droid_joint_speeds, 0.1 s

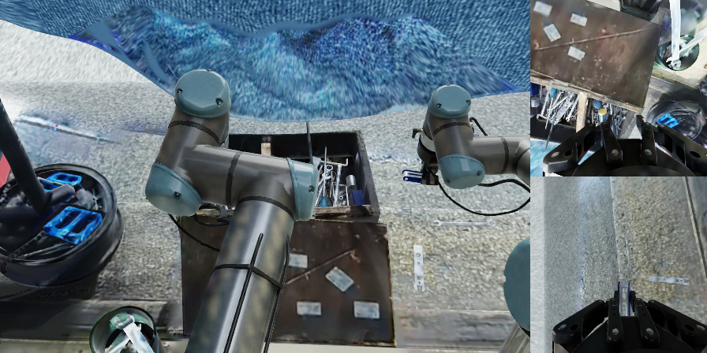R joints 74 -83 105 -127 -98 -80, 588 -376 205, 21 -20 -96, -86 42 -28, 26. L joints 58 -93 87 -100 -81 -32, 546 172 390, 30 0 -95, -1 100 0, 52. Camera -93 263 1097, 65 -21 -73, -31 -95 0

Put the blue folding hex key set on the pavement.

[0.06, 0.42, 0.27, -0.67, -0.14, -0.03, 1.00, -0.04, 0.31, -0.26, 0.00, -0.03, -0.02, 0.40]
